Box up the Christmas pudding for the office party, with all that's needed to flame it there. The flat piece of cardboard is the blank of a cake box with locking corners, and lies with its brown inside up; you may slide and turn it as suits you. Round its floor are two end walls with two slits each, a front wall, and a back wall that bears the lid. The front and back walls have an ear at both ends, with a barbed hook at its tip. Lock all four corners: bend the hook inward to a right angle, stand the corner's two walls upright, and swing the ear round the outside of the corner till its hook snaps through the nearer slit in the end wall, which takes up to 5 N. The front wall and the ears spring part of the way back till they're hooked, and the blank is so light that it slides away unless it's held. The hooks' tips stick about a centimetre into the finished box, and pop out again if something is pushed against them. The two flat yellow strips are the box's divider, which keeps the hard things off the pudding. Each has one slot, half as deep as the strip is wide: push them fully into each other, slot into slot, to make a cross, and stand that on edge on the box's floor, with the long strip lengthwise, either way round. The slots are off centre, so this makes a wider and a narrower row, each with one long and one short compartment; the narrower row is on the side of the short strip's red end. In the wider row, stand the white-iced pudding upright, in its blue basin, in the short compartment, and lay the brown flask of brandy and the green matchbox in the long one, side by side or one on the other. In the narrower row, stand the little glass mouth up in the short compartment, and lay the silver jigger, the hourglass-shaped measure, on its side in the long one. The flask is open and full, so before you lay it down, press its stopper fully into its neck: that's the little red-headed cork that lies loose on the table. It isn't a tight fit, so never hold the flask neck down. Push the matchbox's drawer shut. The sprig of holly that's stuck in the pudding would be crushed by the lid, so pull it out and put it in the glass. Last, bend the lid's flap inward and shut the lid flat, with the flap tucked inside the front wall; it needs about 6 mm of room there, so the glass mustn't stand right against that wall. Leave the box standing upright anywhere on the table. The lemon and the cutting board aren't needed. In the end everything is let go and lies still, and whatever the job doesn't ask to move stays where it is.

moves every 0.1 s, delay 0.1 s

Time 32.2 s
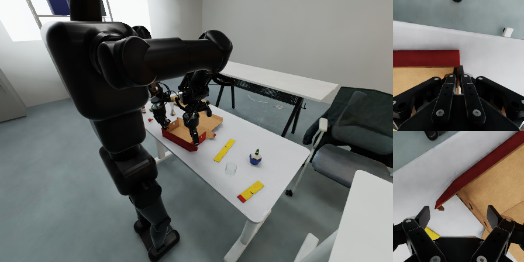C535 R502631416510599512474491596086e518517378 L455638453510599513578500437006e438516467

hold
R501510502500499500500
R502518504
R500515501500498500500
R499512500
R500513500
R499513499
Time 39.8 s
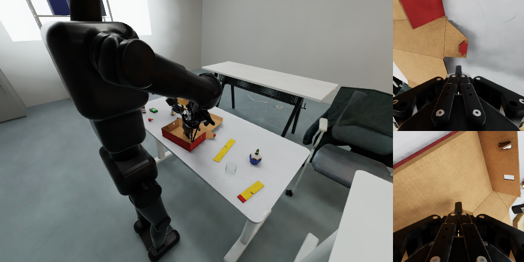C535 R487642450478581555469441575000e514545373 L483640497556582490559453434000e418538478

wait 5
R501503500 L503503497
R501506500 L504506495
R498506500 L506507492
R497506499 L505506492
R498505500 L505505493
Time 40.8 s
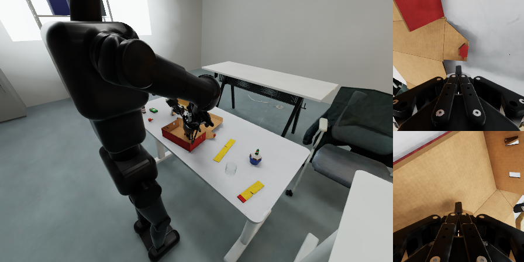C535 R488644450478581555470441575000e513547372 L484642496556583491559453434000e418540477

R498504500 L504503495
R498504500e497508496 L503501496
R498506500e496510496 L502500497
R499505499 L502500498
R499503499 L502500497
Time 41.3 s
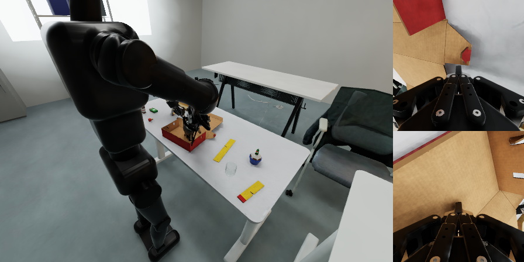C535 R488646451478580555470441575000e512549372 L484643495556583491559453434000e419541476

R498503498 L502500497
R498503497 L502500498
R499503497
R499503497
R498503497
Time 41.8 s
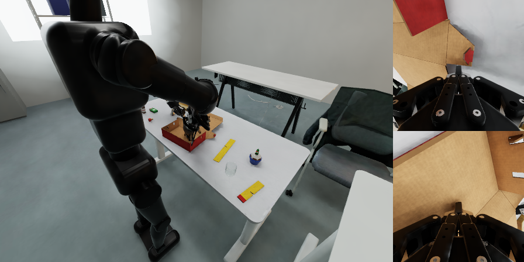C535 R488646451478580555470440574000e512550372 L485643495556582491559453434000e419541476

R498503497
R499503497
R499503497
R498503497
R499503497
R499503497
R498503497
R498503497 L502499494
R499503497 L504497489
R499503497 L501492488
R498503497 L499487488
R498503497 L496485488
R498503497 L493485486
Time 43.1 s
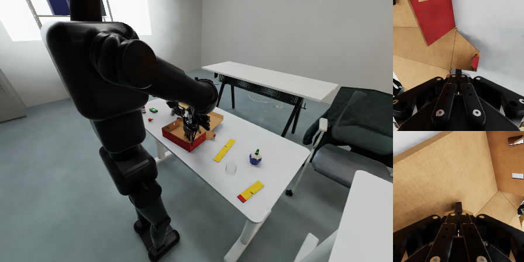C535 R488646451478580555470440574000e512550372 L485641490556583492559454434000e419535478

R498503497 L491487484
R498503497 L490488482
R498503497 L489491481
R498503497 L488494480
R498503497 L487497480
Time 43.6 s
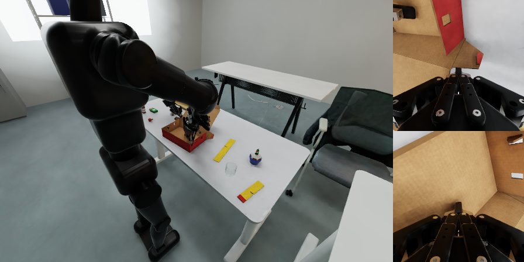C535 R488646451478580555470440574000e512550372 L480635484556582492559453434000e416527482

R498503497 L486499480
R498503497 L491500486
R498503497 L496500493
R498503497 L490493506499502501514
R498503497 L483486517499503502508
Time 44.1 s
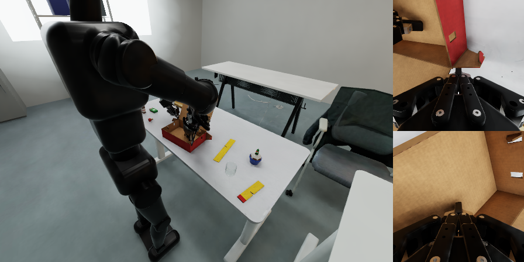C535 R488646451478580555470440574000e512550372 L477635479556582492559453434000e414524483

R499503497 L487490517501502501505
R499503497 L489488513504506504522
R499503497 L484484508506511508523
R499503497 L486481508509512509536
R499503497 L486484504510512509525
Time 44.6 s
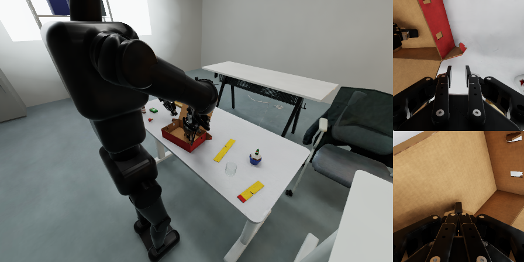C535 R488646451478580555470440574000e512550372 L468628484547588489554462425032e413515485

R499503497 L492490497511512508534e506481496
R499503497 L496496492512511509522e512487493
R499503497 L502502485512510508528
R499503497 L506504483512510507518
R499503497 L505503486507507505511
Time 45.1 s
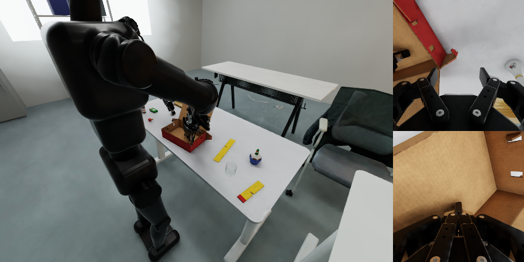C535 R488646451478580555470440574000e512550372 L465626482530595501543487411080e419507481

R499503497 L506503490506505503500
R499503497 L505504493507504504500
R499503497 L505504490506504503500
R499503497 L505503492506504503500
R499503497 L503503494504503502500
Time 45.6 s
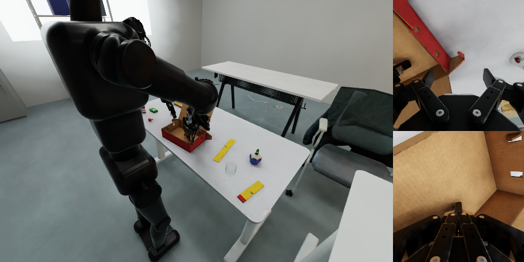C535 R488646451478580555470440574000e512550372 L467628478524596510537500407086e427508477

R499503497 L505502494506503503500
R499503497 L505502497510504504500
R499503497 L507502494511505504500
R499503497 L505501496506503502500
R499503497 L503500497e500503501
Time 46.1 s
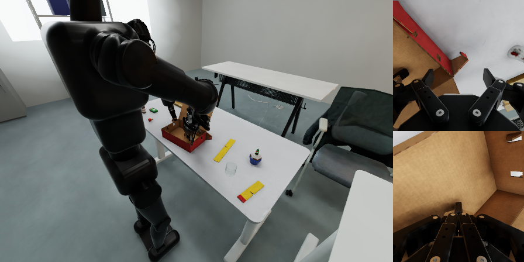C535 R488646451478580555470440574000e512550372 L469630476518596522531516406086e434510470

R499503497 L501499501e496501504
R499503497 L499500502
R499503497 L499499502
R499503497 L500499502
R499503497
R499503497
R499503497
R499503497
R499503497
R499503497
R499503497
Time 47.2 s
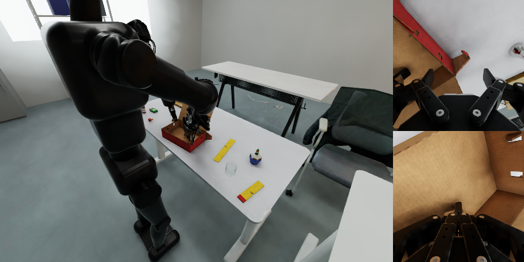C535 R488646451478580555470440574000e512550372 L469629476518596523530517406086e434511470

R499503497 L501510497502500498500
R499503497 L503520495505500496500
R499503497 L499526493503501498500
R499503497 L498526494
R499503497 L501514497498493498489
R499503497 L503504495496485496489
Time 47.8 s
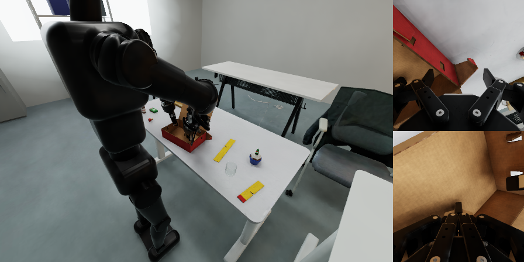C535 R488646451478580555470440574000e512550372 L470638475522594527530520407086e436519469

R499503497 L504498496495483495479
R499503497e499505495 L503498497496483495485
R499503497e499506495 L503498497496483495475
R499503496 L501500496495483496483
R499503496 L500500498495483496476
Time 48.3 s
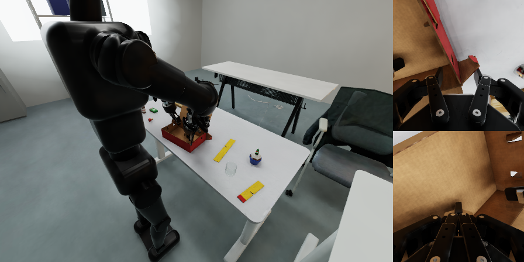C535 R488646451478580555470440574000e511551371 L472637473522594527557510418057e434521471

R499503497 L500500499496483495484
R499503497 L499500500497485496479
R499503497 L498500498497489497487
R499503497 L498500498498494498471e502497498
R499503497 L498501498499498500476e504496497
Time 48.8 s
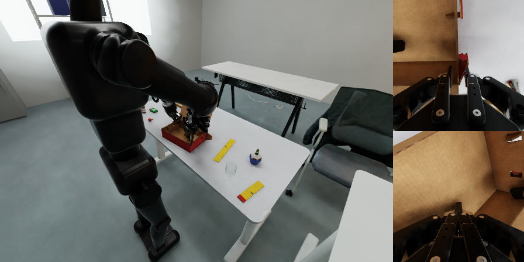C535 R488646451478580556470440574000e511551370 L472637473522594527578500437018e431523473

R499503497 L501500498500501500488
R500503497 L501500499500500500495
R500503497 L501500499500500500495
R500503497 L501500499500500500495
R500488497
R500473497
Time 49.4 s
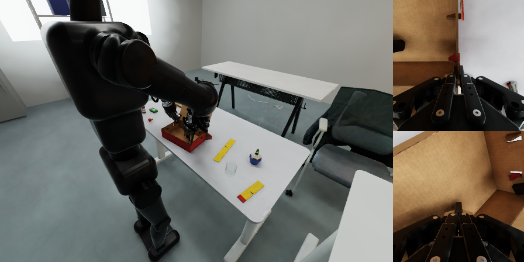C535 R488646450478581555470441575000e512550370 L472637473522594527578500438006e432523472

R500468502
R501470503501496497514e513484494
R501470501500492494509e511481497 Le505496496
R503472501500489492518 Le506495495
R506475500500486489512
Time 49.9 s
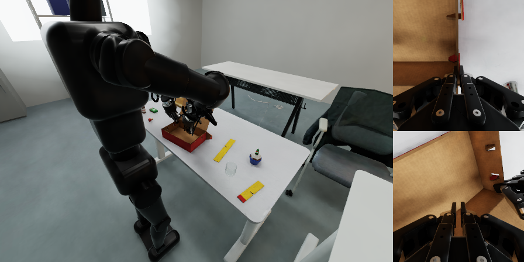C535 R488632449479583552461444573011e519541368 L472637473522594527579500438006e433522472

R509478499499485488520
R510480498499485489514
R513483497499485488521
R514486495498485488515
R516490494498486488521
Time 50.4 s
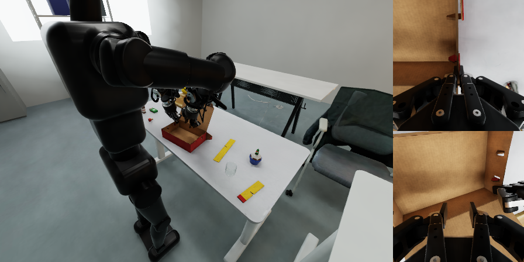C535 R493624447484588544432458560041e521530371 L472637473522594527578500438006e433522471

R517493494498486488514
R518497493497486488521
R518499493497487488515
R519502493497487487521
R518505493496487487514
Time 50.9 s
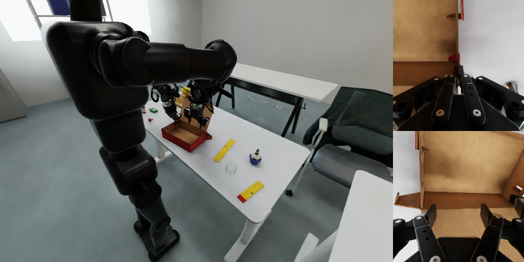C535 R504623442495593536412479542073e521522373 L472637473522594527578500438006e434522471

R518507493496487488511 Le503497497
R517508493496488488505 Le504497497
R510505496498493493500
R507504498498494494500
R510505497497493492500
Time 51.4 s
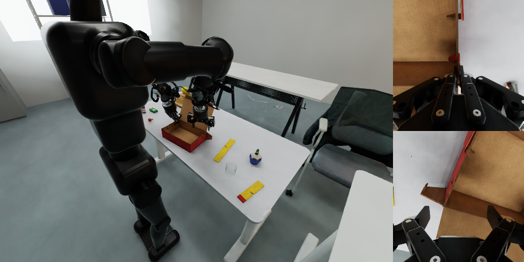C535 R512626439507595531404498526086e520521376 L472637473522594527578500438006e434521470

R508505497497493492500
R505503498499495495500e500505500
R504502498499496496500e501505499
R504503497498496496500
R504503497498496496500
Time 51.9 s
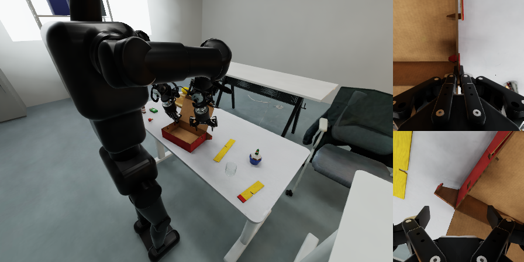C535 R517628437516595529402511517086e519522377 L472637473522594527578500438006e434521470

R504503498498496495500
R505502498498496495500
R502501500499496497500
hold
R498499501
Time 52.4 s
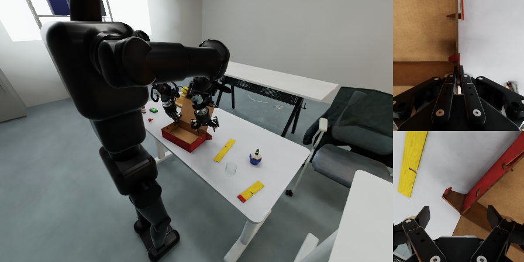C535 R520630435521594527402520509086e518522378 L472637473522594527578500438006e434521470

R498499501
R498499501
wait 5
R499511501
R498519501
R498517499
R499514499
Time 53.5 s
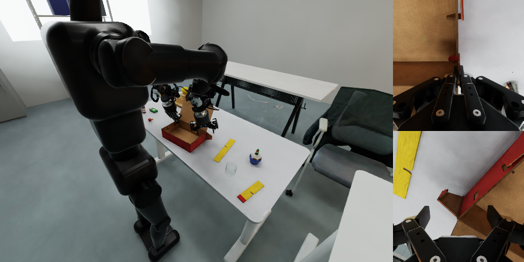C535 R519634436521594527402520509086e517525379 L472637473522594527578500438006e435521470

R501513500
R501513499
R501509500e500513496
R499503501501507501489e502512493
R498500501503515504489
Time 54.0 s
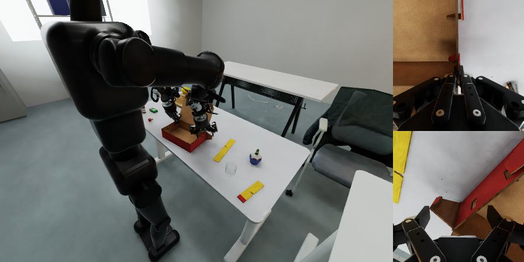C535 R518639436521594527402519510085e515531379 L472637473522594527579500438006e435521470

R498499501504517505479
R496499502504517505484
R495499502503517505476
R496499501503517505483
R498499500504517505476
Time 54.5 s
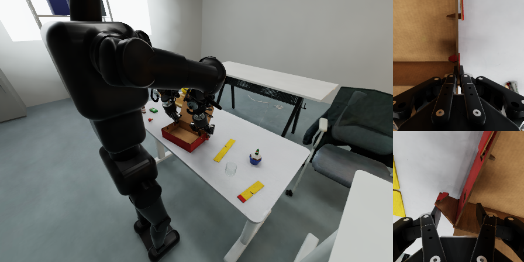C535 R517638438522594527408511537057e516534377 L472637473522594527579500438006e435521470

R500500499504516505484
R500500498503514504480e501497500
R500500498502512504487e500494503
R500499500501505501470
R500499501501500500476
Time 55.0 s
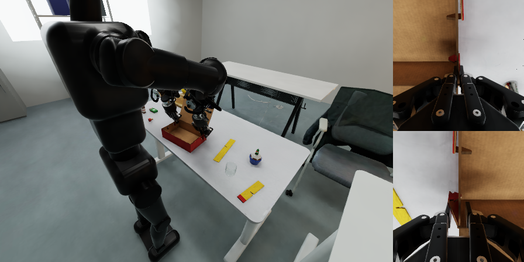C535 R517638437522594526422501562018e517535376 L472637473522594527579500438006e435521470

R499500501500499500489
R499500500500500500495
R499500500500500500495
R499500500500500500495
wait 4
R500500500500500500519 L499500500500500500519
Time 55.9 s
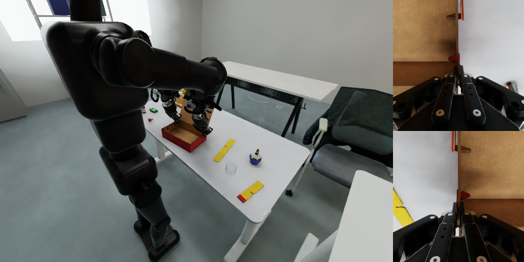C535 R517637438522594527422501562006e517534376 L472637473522594527579500438006e435521470

R500500500500500501519 L500500500500500500519
R500500500500500500514 L500500500500500500514
R502500500
hold
hold
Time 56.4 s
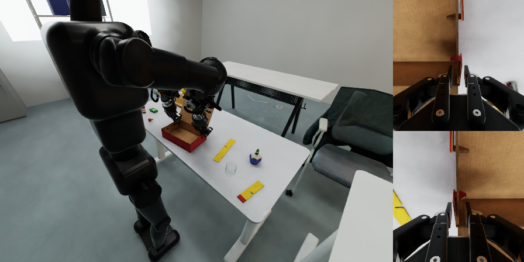C535 R517637438522594527422500562023e517534376 L472637473522594527579500438023e434520470

hold
R500490499 L499490499
R499480498 L498480498
R500474499 L499475499
R500474499e504470504 L499475500
R508472495499499501511e504463502 L499478500497495500500
R518468493498497501511 L500481500494490500500
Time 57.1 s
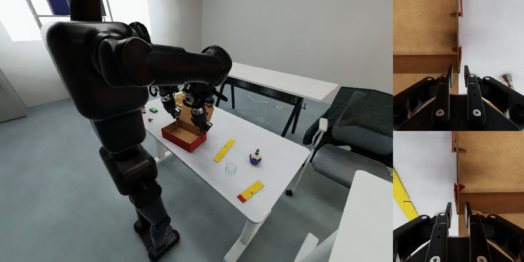C535 R516628436520594526422500562025e519525375 L472627471521594526579499439023e433513471

R516477495499499500507 L501488501495493499500e498486501
R519492492499500500511 L501493501495493499500e499489499
R525502484498499502510e503487495 L500494499493490500500
R530503484499500501506e502487496 L502495500493490500500
R531504486499500500510 L502495501494489500500
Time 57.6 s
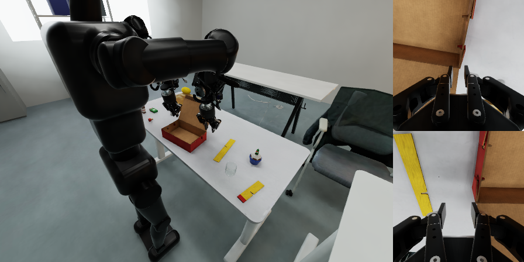C535 R524622431517596523420500559042e522516372 L472623470518596519587493451023e431507473

R529510485498499501509 L502495499493488500500
R528512484498500501506 L501496499493489499500e498493500
R525515486499500501505 L501496499493489499500e499493499
R526519487498500501505 L503494499493490500500
R524519486498500501500 L504495498493490500500
